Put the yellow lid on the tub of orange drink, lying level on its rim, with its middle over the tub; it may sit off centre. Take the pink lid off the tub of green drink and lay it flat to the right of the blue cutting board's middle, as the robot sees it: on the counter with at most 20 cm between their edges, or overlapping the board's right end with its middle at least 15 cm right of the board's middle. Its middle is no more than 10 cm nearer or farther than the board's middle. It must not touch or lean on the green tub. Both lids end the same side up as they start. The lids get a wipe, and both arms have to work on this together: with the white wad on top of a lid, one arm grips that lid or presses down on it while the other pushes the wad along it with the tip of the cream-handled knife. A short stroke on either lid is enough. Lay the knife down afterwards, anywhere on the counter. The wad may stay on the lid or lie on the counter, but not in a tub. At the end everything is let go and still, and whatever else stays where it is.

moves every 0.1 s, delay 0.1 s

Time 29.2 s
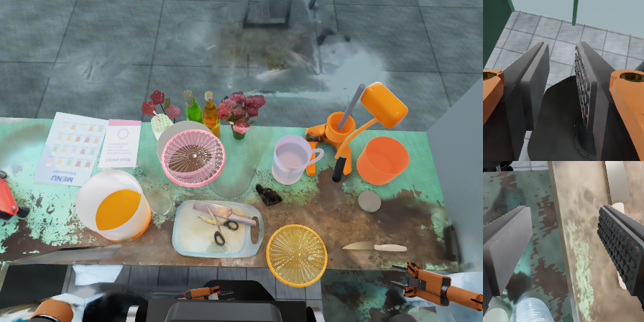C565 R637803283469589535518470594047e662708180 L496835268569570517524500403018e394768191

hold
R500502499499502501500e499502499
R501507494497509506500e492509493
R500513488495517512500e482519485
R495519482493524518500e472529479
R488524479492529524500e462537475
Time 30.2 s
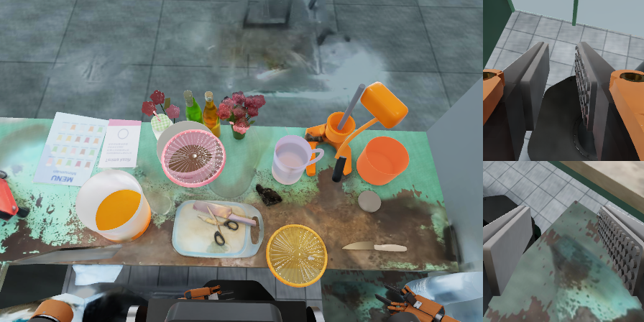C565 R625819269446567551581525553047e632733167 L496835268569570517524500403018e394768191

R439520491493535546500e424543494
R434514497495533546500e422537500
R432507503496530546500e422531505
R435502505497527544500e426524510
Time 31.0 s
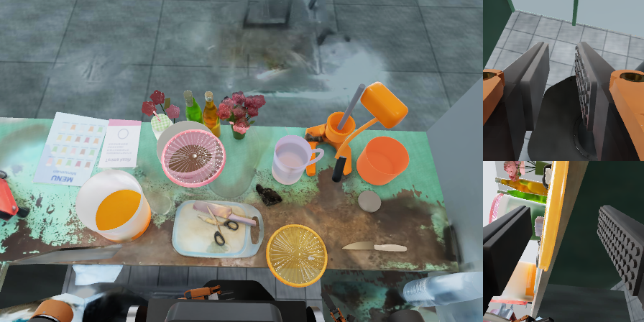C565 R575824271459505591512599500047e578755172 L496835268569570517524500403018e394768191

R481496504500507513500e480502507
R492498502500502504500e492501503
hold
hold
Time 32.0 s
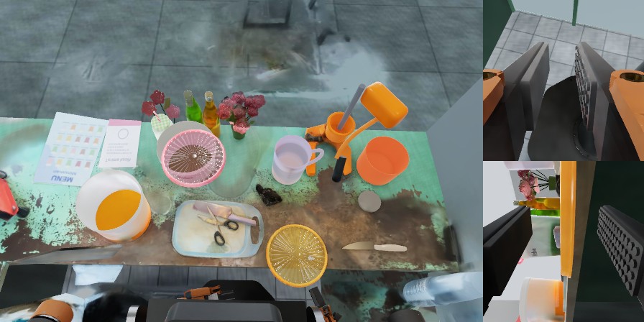C565 R570824275464501593501600500047e569756175 L496835268569570517524500403018e394768191

R495499513
R495499514
R496500511
R497500508
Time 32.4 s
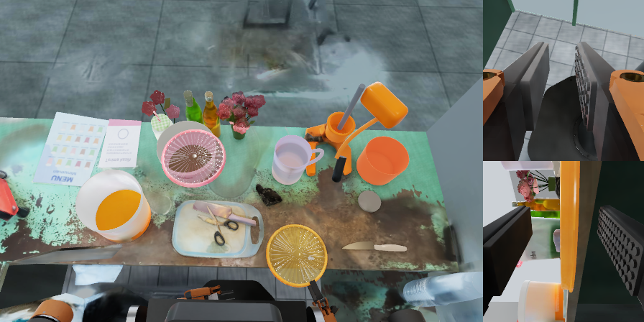C565 R568823281464501593501600500047e568757177 L496835268569570517524500403018e394768191

R497500507
R498500504501500501460
R499500501501500501460e505501499
R500500500500500500465e504499497
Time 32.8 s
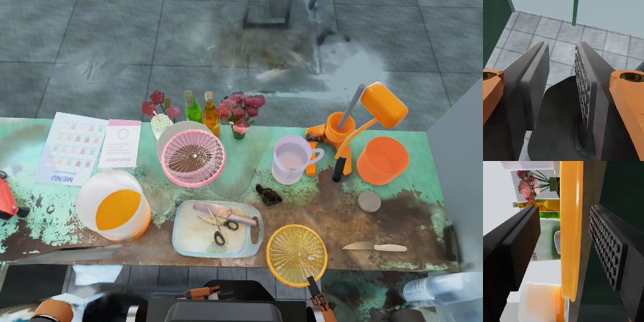C565 R566823283464499593500600501015e568758178 L496835268569570517524500403018e394768191

R501500500500500500485
R500500501500500500490
R500500500500500500490
R500500500500500500490
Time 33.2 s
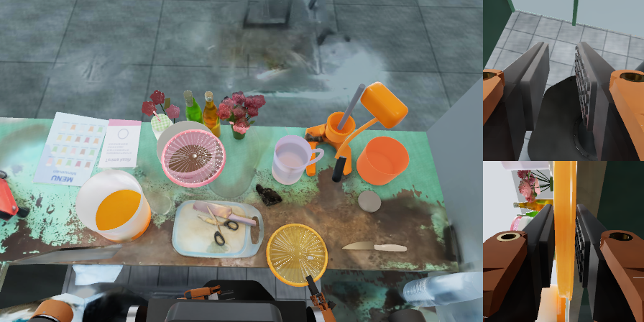C565 R566823283464499593500600501011e568757177 L496835268569570517524500403018e394768191

R500493500
R500486500
R482477507500494499490
R462470514500488500490
R456467516500486500490
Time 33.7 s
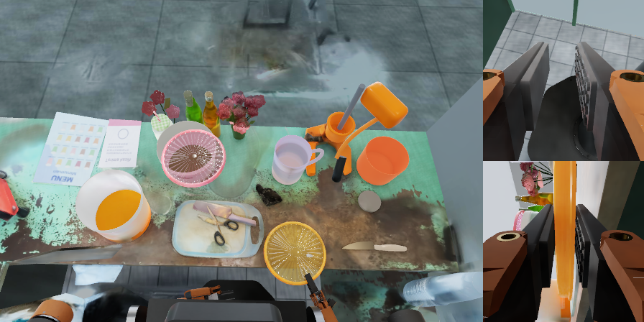C565 R559814286456500590500600500011e567755174 L496835268569570517524500403018e394768191

R457467517500486499490
R457468516500486499490e512499494
R457468516500486499490e515503498
R456467516501486500490
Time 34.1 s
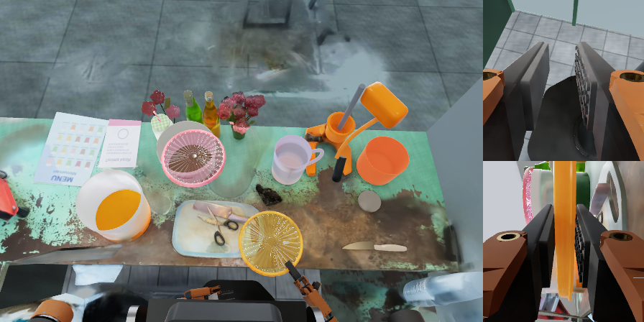C565 R540800294438500579500600499011e569754172 L496835268569570517524500403018e394768191

R457468517501486500490
R457468517501486499490
R457468517501486499490
R458467517501486499490
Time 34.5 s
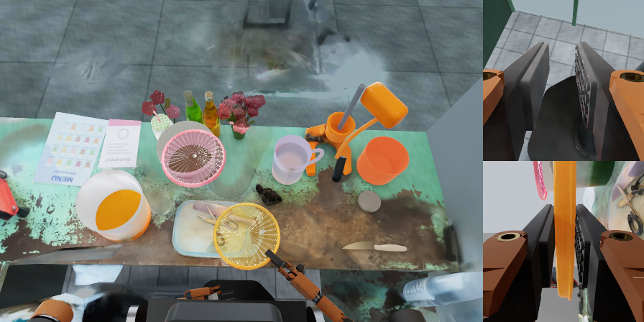C565 R521786302423500564499600499011e575760178 L496835268569570517524500403018e394768191

R458467517501486499490
R458467518501486499490
R458467517502486499490
R457466517502486500490
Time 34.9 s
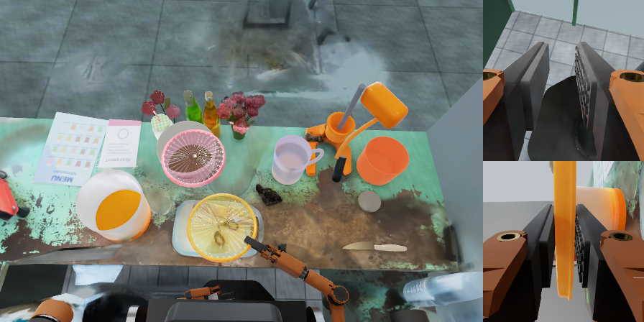C565 R503772309411500546500600499011e578769194 L496835268569570517524500403018e394768191

R457467518501486500490
R476480511501492499490
R495493505
hold
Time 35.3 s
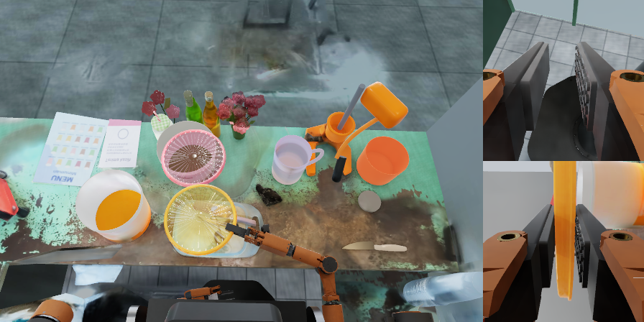C565 R492762315406500535500600501011e578775210 L496835268569570517524500403018e394768191

hold
hold
hold
R493499503500501501490e496500502
R472497513499501504490e488501511
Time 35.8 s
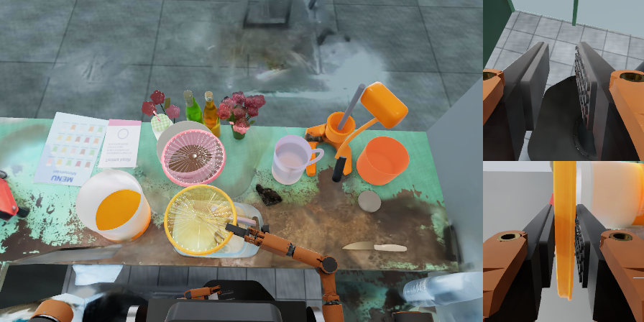C565 R491763315406500535500600501011e576775212 L496835268569570517524500403018e394768191

R446495523498501507490e478503525
R422492526498501507490e469502535
R408497523498501504490e465499540
R399500514499500500490e462496542
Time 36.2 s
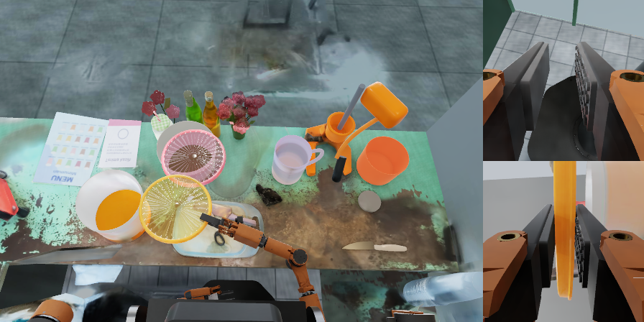C565 R461762325407493537492600497011e567775223 L496835268569570517524500403018e394768191

R405507506500500496490e465493540
R418509498503499494490e470491535
R439510496503499494490e477491527
R465506497502500496490e486494516
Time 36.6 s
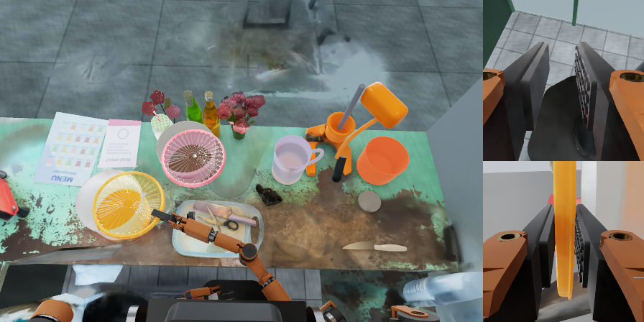C565 R426767327407500536499600499011e555773237 L496835268569570517524500403018e394768191

R487503498e496498506
R498500500
R500500500
hold
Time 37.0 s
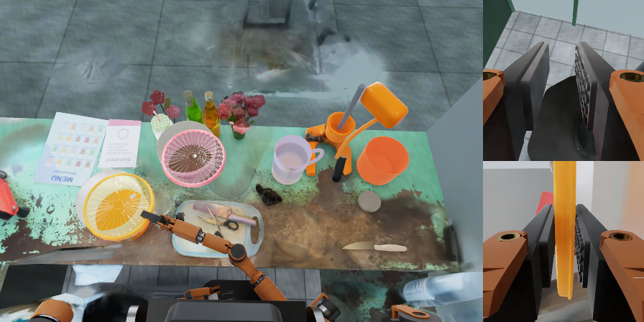C565 R422767326407501536501600500011e553772240 L496835268569570517524500403018e394768191

hold
R500504500
R500509500
R500508500
R500507500e507502507
R500505500e509503509
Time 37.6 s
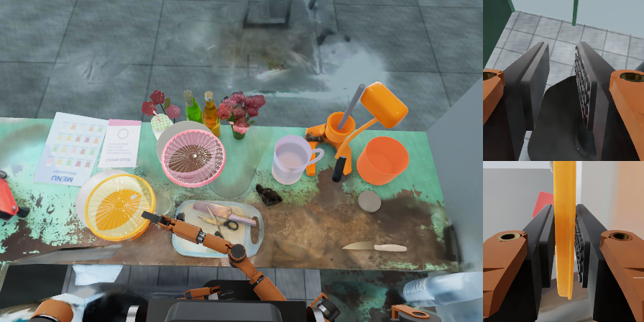C565 R422770326407500536500600499011e553772240 L496835268569570517524500403018e394768191

R499504499
R500502500501500500540
R500500500501500500540
R500500500500500500540
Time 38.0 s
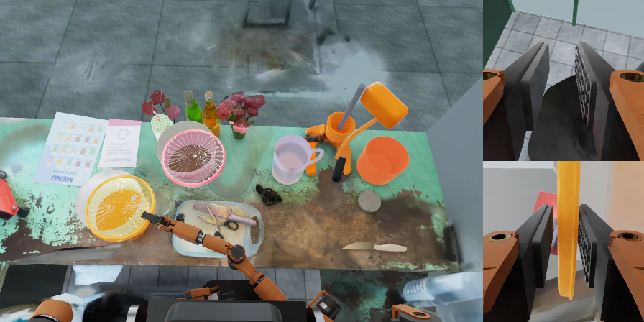C565 R422771327407500537500600501026e554772242 L496835268569570517524500403018e394768191

R500500500500500500536
R500500500500500500522
R500500500500500500512
hold
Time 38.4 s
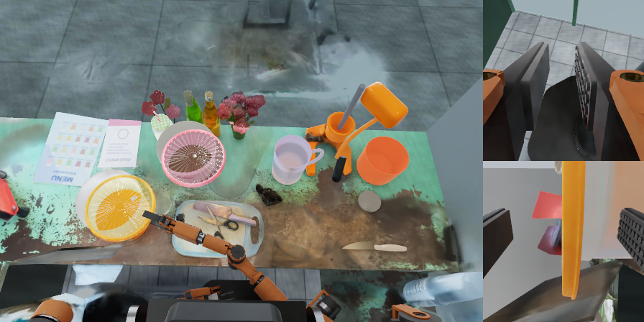C565 R422771327407500537500600501071e555773242 L496835268569570517524500403018e394768191

hold
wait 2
R514491494
R529482489
R520491493e527508504
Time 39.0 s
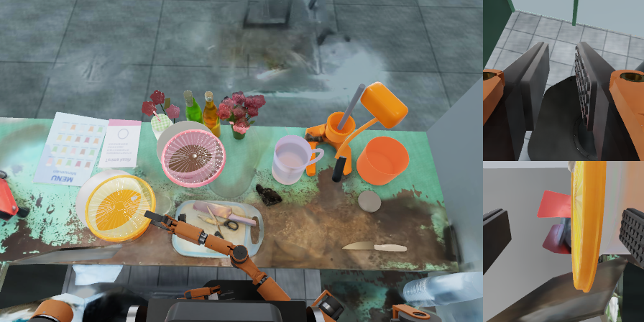C565 R428765324407499536499600500071e558774242 L496835268569570517524500403018e394768191

R506500499e512503507
hold
hold
hold
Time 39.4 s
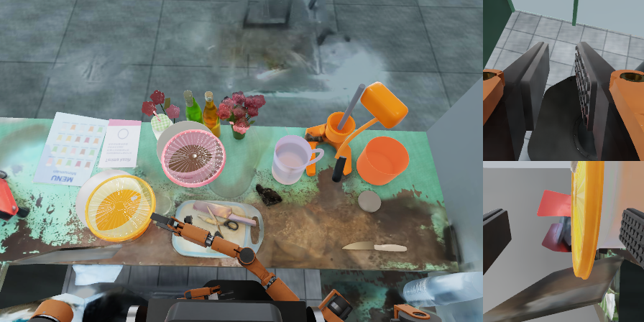C565 R429766323407500536501600501071e565776242 L496835268569570517524500403018e394768191

hold
R513503514499502500500e505501500
R549509549498509500500e517504501
R591514582499516500500e531506501
R617513592500520500500e538505500
R614509578500518500500e537504500
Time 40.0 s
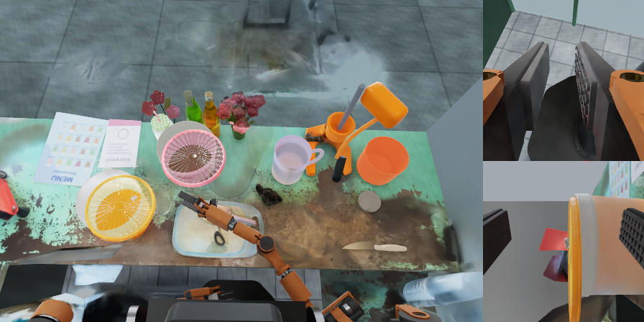C565 R464770353416500555500600500071e573777243 L496835268569570517524500403018e394768191

R579505548501512499500e525502500
R531501518501505500500e510501500
R505500502
hold
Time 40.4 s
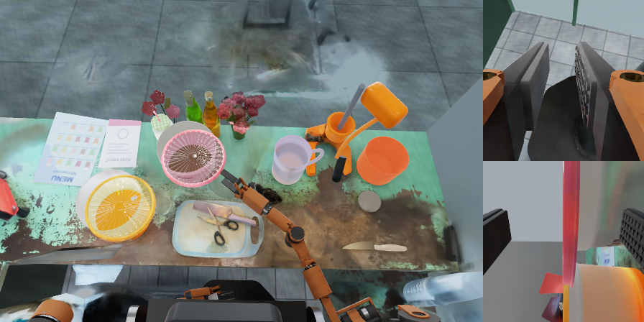C565 R484770365423500564500600501071e581778242 L496835268569570517524500403018e394768191

hold
hold
R494501503
R489502505
R487502505
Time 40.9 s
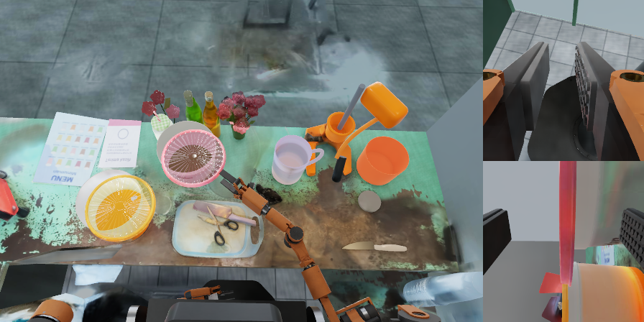C565 R483772365423500564500600500071e580777243 L496835268569570517524500403018e394768191

R488501507499500499500
R491500505
R494499504
R497500503501500500460
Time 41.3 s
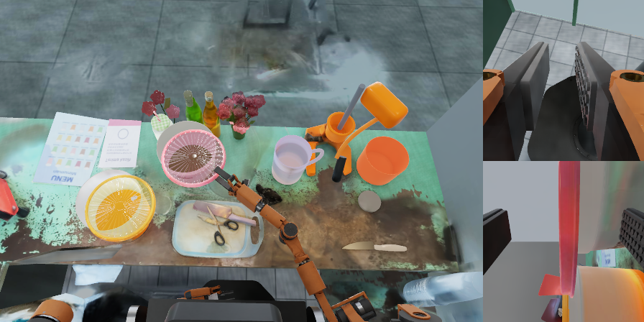C565 R479771368423501563501600499071e578777246 L496835268569570517524500403018e394768191

R499500501501500500460
R500499500500500500460
R500500500499500500460
R500501500500500500477
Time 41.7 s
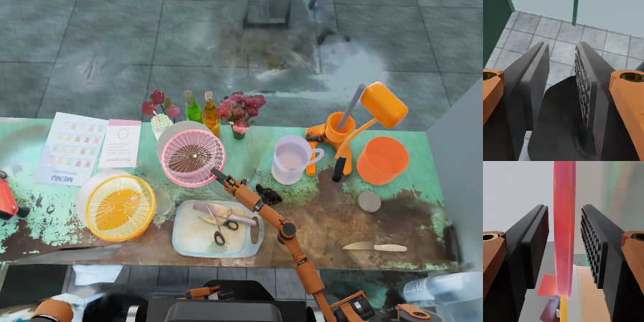C565 R478771368423500563500600500012e577777246 L496835268569570517524500403018e394768191

R500498500501500500490
R500500500499500500490
R500500500500500500490
R500495500
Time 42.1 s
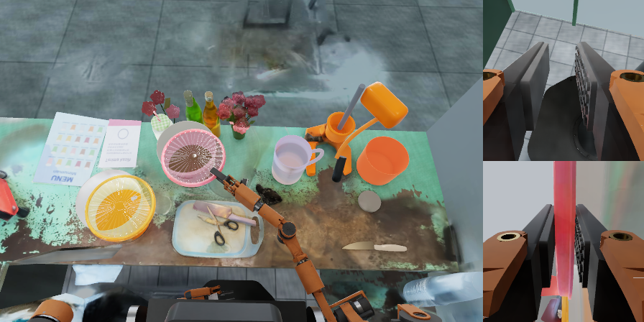C565 R478771368423500563501600501011e578777247 L496835268569570517524500403018e394768191

R500490500
R515483491500498500490
R529478482500496500490
R534478480501495499490
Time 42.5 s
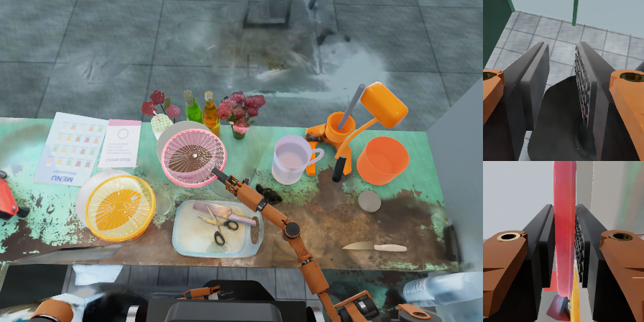C565 R483764364421500561499600500011e584777246 L496835268569570517524500403018e394768191

R534478481500496499490
R534477480501496499490
R534478480501495499490
R534478480500495499490
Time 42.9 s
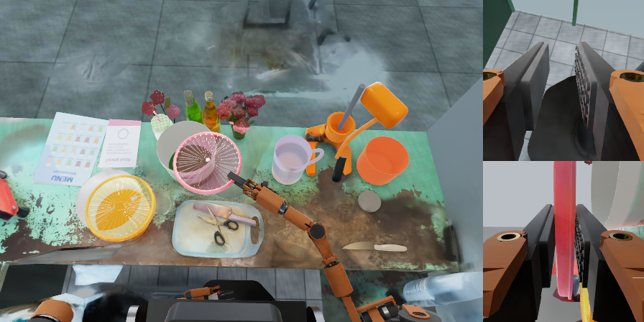C565 R497754355416500555500600500011e600777244 L496835268569570517524500403018e394768191

R534477480500496499490
R519487489
R505499498
hold
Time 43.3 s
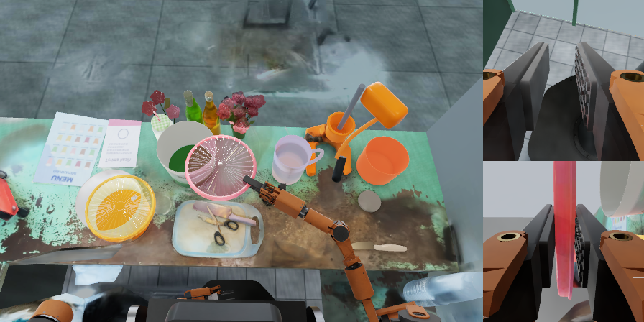C565 R506747350415500552501600501011e610775243 L496835268569570517524500403018e394768191

hold
hold
R501501500e499500498
R504506500e496502493
R507513499499501501490e493503486
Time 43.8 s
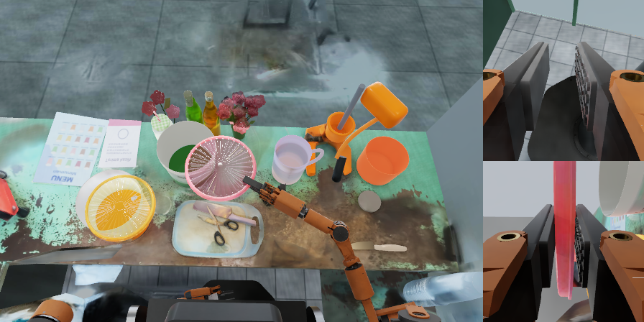C565 R507748349415501552501600501011e609775240 L496835268569570517524500403018e394768191

R512520498e489504479
R516526496498502502490e485504474
R520531495497503503490e482503468
R524535491497503503490e479502464
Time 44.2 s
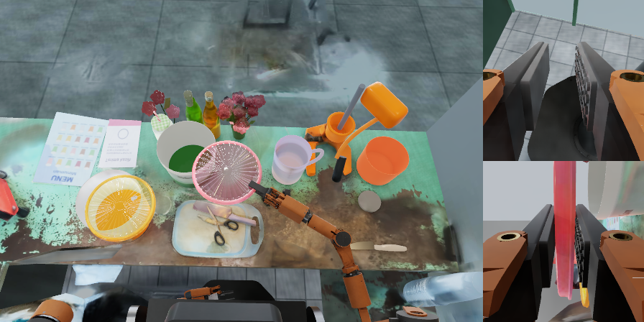C565 R513759348416500554499600499011e603776230 L496835268569570517524500403018e394768191

R528539486497504504490e477500460
R532542481498506505490e477497456
R536544476498508505490e476494454
R540545470498509505490e475490454
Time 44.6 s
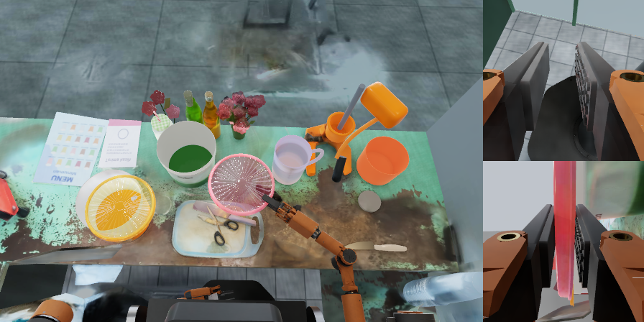C565 R527777340421496561493600498011e593775213 L496835268569570517524500403018e394768191

R543546464499511504490e475487454
R546545459500513503490e475484455
R547543454500515501490e476481457
R547540450499516500490e478479459
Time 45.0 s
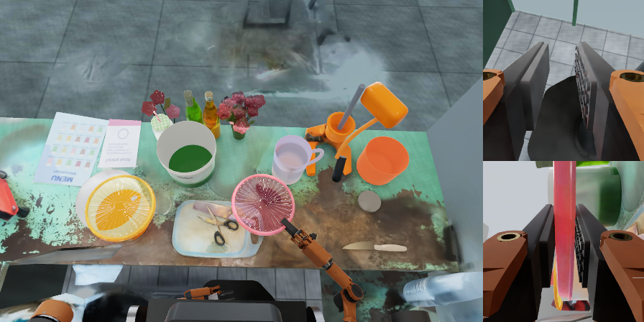C565 R546796323434493575490600501011e582769194 L496835268569570517524500403018e394768191

R546536446499516499490e479478463
R544531446499515497490e481478467
R540526447498515496490e484479472
R535521451498513495490e486480475
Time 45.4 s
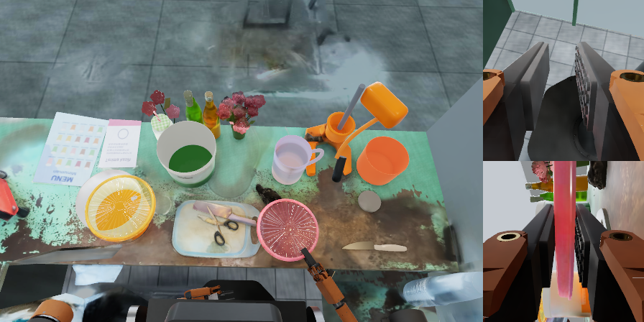C565 R565810300453496588495600501011e574761180 L496835268569570517524500403018e394768191

R528516458499511495490e489484482
R521510468499508496490e492488487
R512506481499504498490e495493493
R504502493e498497497
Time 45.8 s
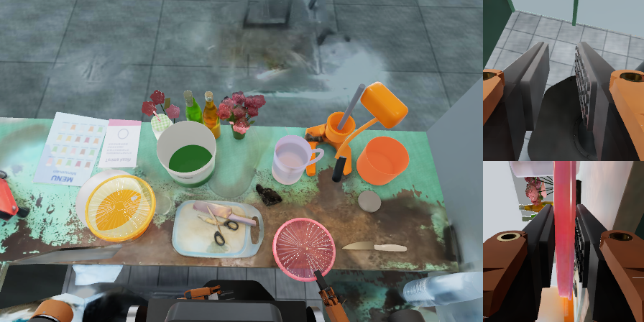C565 R573815285463501593501600500011e570755174 L496835268569570517524500403018e394768191

hold
hold
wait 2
R501506501
R501512503
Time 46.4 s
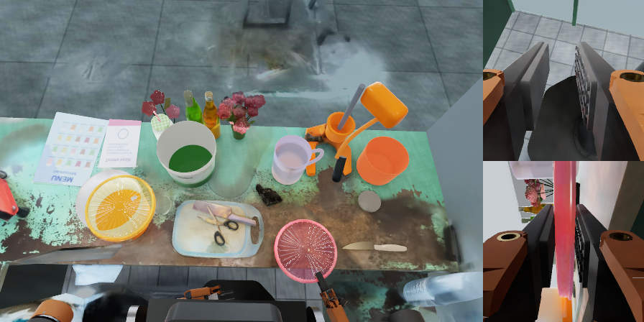C565 R573816285464500593501600500011e570756174 L496835268569570517524500403018e394768191

R500514503
R500512503500501501490
R501509503
R501507501
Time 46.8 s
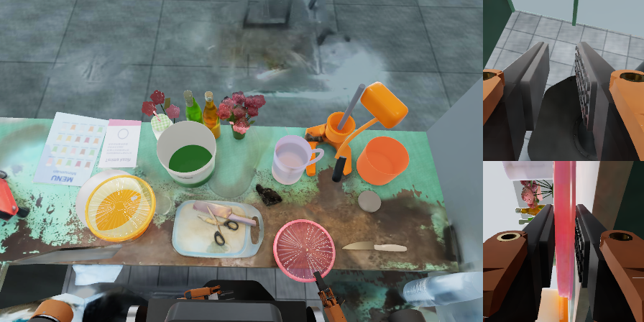C565 R573821287465500594500600500011e571758177 L496835268569570517524500403018e394768191

R500507500
R500505500
R500504500
R500502500500500500540
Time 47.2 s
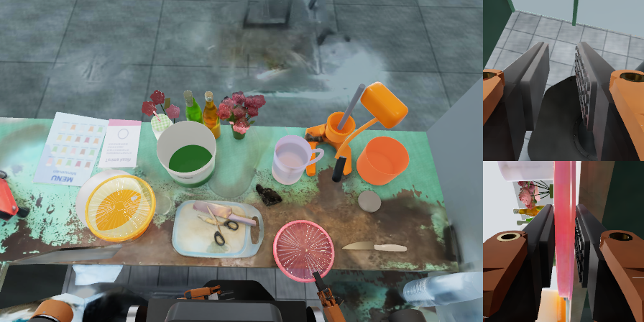C565 R573823287465500594500600500011e572760179 L496835268569570517524500403018e394768191

R500500500500500500540
R500500500500500500540
R501500500500500500536
R500500500500500500522
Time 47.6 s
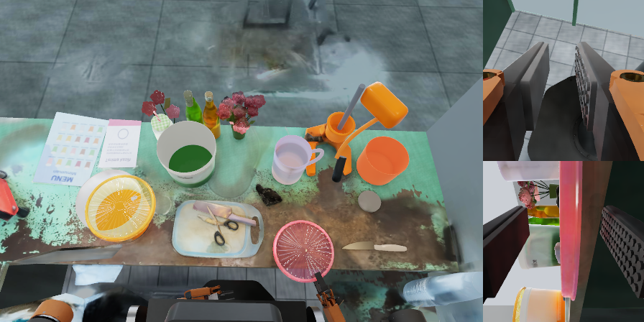C565 R573823287465500594500600500060e572760179 L496835268569570517524500403018e394768191

R500500500499500500512
hold
hold
hold
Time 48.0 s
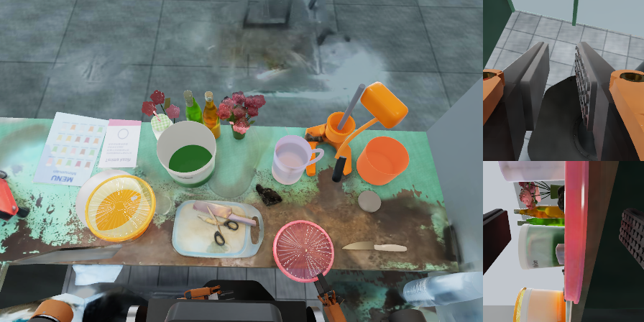C565 R574823287465500594500600500072e572759178 L496835268569570517524500403018e394768191

hold
R506491486
R511481471
R507488480
R502498495
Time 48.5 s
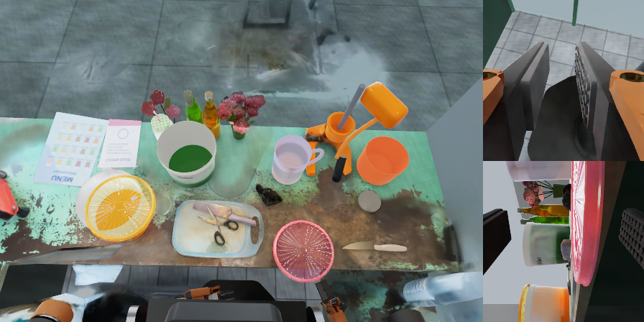C565 R576818279465501594500600499072e572756174 L496835268569570517524500403018e394768191

hold
hold
hold
hold
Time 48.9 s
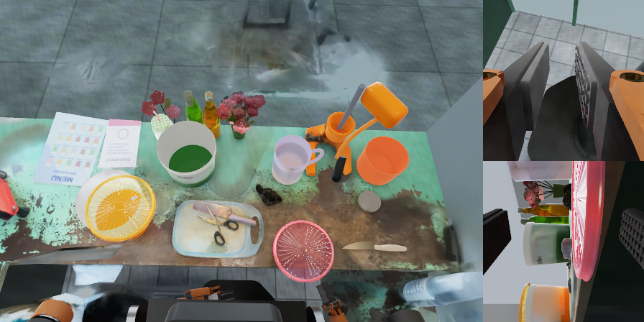C565 R576818279465501594500600499072e572755173 L496835268569570517524500403018e394768191

hold
hold
hold
hold
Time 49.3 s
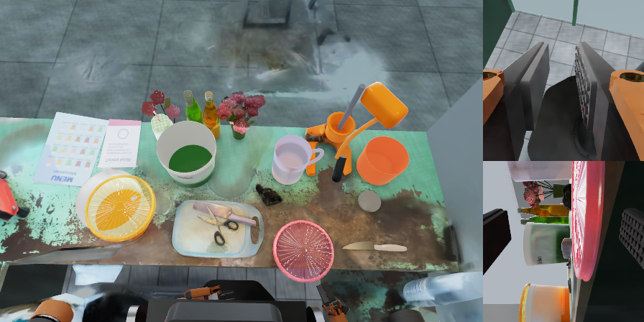C565 R576818279465501594500600499072e572755173 L496835268569570517524500403018e394768191

hold
hold
hold
hold
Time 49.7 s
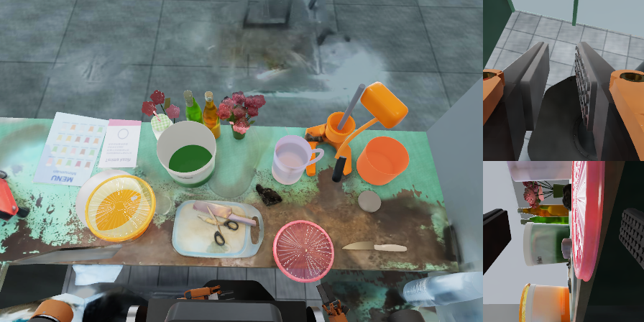C565 R576818279465501594500600499072e572755173 L496835268569570517524500403018e394768191

done
